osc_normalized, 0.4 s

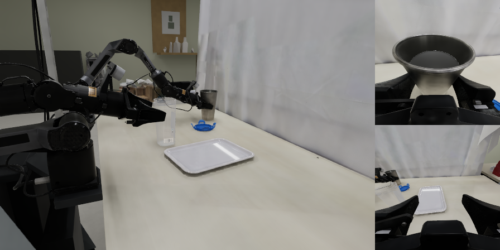R 179 -290 192, 97 5 -25, 4 -100 -4, 99. L 578 189 77, 91 -17 -37, -18 -98 0, 76. Camera 48 -833 323, 36 88 -29, 93 -38 0

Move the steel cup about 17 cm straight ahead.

[0.000, 0.000, 0.000, 0.000, 0.000, 0.000, -1.00, 0.001, 0.002, 0.004, 0.000, 0.000, 0.000, -0.41]
